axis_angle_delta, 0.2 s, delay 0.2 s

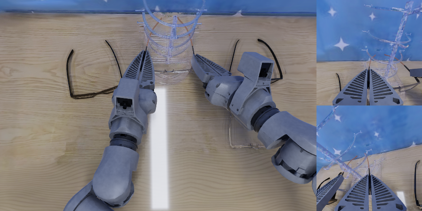R 717 -199 84, 69 40 -61, 12 -89 -45, 3. L 730 -65 78, 90 -17 -40, -15 -98 8, 3. Camera 508 -87 703, 15 -2 -99, -2 -100 1

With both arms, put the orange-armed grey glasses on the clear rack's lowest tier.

right position: 2.1 -0.1 -0.1; rotation: -0.20 0.01 0.98 1.5; gripper: 0.0
left position: 2.0 0.0 0.2; rotation: 0.05 -0.14 0.99 0.9; gripper: 0.0
